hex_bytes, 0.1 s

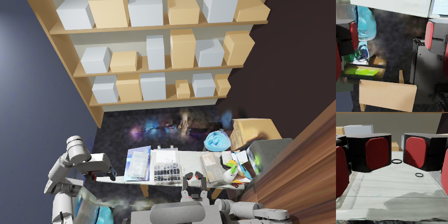R 154 1202 461, 3 2 100, 100 2 -3, 2. L -434 1122 394, 0 100 -1, 100 0 3, 106. Camera 1266, -1 76 65, 100 2 0

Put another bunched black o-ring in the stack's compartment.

8187E481480C80B809FD5800800800800800800000
